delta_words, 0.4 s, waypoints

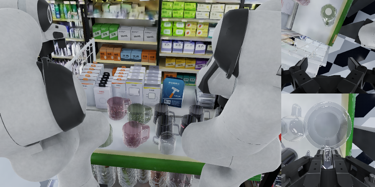R 338 683 747, -1 100 -1, -14 -1 -99, 13. L -330 463 756, 0 100 2, 28 2 -96, 85. Camera 838, 0 58 82, 100 0 0

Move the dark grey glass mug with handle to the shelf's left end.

R left 44 up 52 away 6 tipaway 1 ccw 13 close 13 L left 58 up 19 near 37 tipnear 1 ccw 10
